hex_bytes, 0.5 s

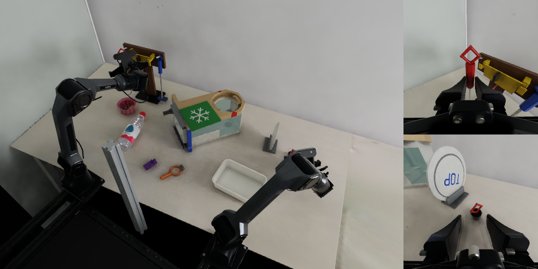R 385 972 724, -19 42 89, 98 2 20, 52. L -330 721 1040, -45 26 86, 89 -1 46, 17. Camera 993, 0 75 66, 100 0 0

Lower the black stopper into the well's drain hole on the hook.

7F28058AB8008008007DF800800800800800800FFF
